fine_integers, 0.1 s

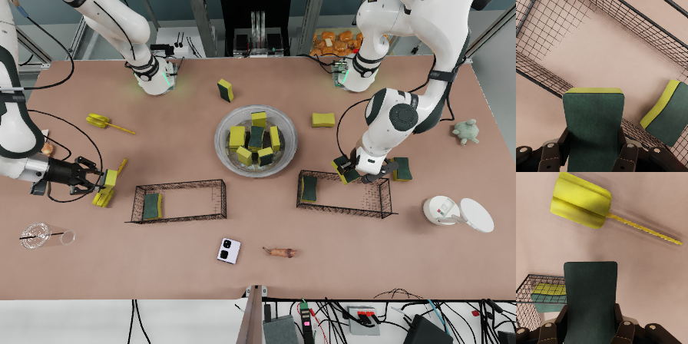R 582 -577 157, -5 43 -90, -99 -16 -2, 50. L 532 365 131, 1 -3 -100, 43 -90 4, 50. Camera 829 25 931, -34 -1 -94, 0 100 -1
58202,-57676,15668,-21333,18095,4631,5033,53230,36548,13100,30301,6857,89,5012

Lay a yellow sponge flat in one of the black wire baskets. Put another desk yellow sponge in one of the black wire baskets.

60525,-52882,14782,-26574,14461,2975,1031,58390,31269,12634,31399,331,40,927
